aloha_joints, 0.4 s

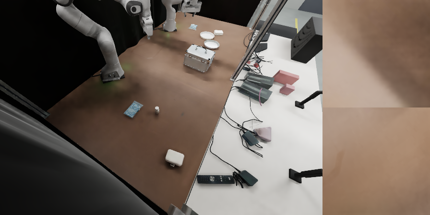R joints 0 -39 -1 -158 0 120 44, 196 -262 316, 0 2 -100, 82 -58 -1, 78. L joints 9 -28 11 -153 5 119 56, 308 359 289, -10 3 -99, -70 -71 5, 78. Camera 865 -1144 872, -28 48 -83, 85 52 2
[0.165, -0.492, 0.193, -2.664, 0.079, 2.076, 0.983, 1.00, -0.001, -0.678, -0.009, -2.756, 0.004, 2.100, 0.772, 1.00]

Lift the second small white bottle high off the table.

[0.226, -0.421, 0.271, -2.616, 0.110, 2.028, 1.043, 1.00, -0.001, -0.678, -0.009, -2.756, 0.004, 2.100, 0.772, 1.00]
